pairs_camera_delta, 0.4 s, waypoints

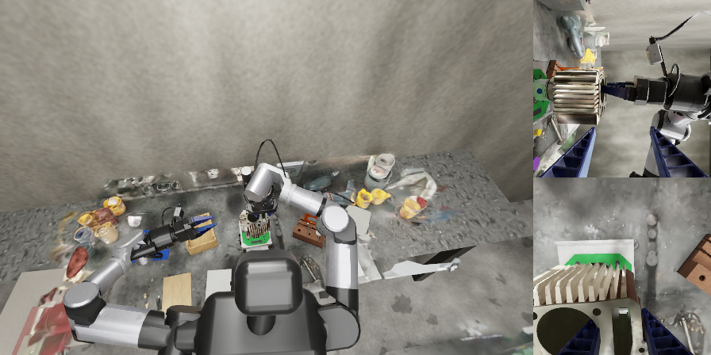R -13 164 1069, 0 48 88, 98 -15 9, 39. L -213 171 993, 91 -34 25, -1 -62 -78, 56. Camera 1155, -1 -62 -78

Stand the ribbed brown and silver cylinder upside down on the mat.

R: position x=-1 y=-6 z=-6 rotation rx=+0.3 ry=-0.3 rz=+0.5 grip=-39 | L: position x=+0 y=+0 z=+0 grip=-1
